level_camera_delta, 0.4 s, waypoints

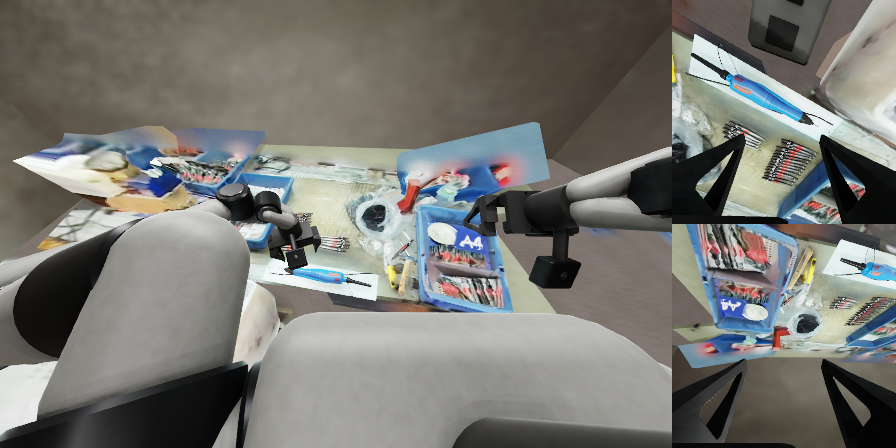R 305 263 256, -2 83 56, -100 -2 -1, 89. L -106 461 320, 9 100 -3, -95 8 -30, 90. Base. Camera 621, 0 72 69, 100 0 0

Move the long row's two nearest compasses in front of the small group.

L492528559494449495499 B500500500
